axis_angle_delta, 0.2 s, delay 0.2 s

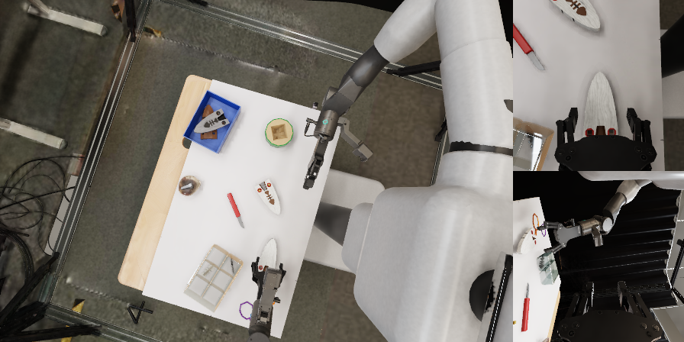R 196 -102 243, 10 99 11, 2 -12 99, 35. L 229 174 83, -1 -58 -81, -100 1 0, 72. Camera 325 -62 927, 2 -6 -100, -97 -25 -1

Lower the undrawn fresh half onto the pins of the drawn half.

right position: 0.0 0.0 0.0; rotation: 0.34 -0.63 -0.69 0.1; gripper: 3.6
left position: 0.0 0.4 0.0; rotation: 0.51 0.03 0.86 0.7; gripper: 7.2
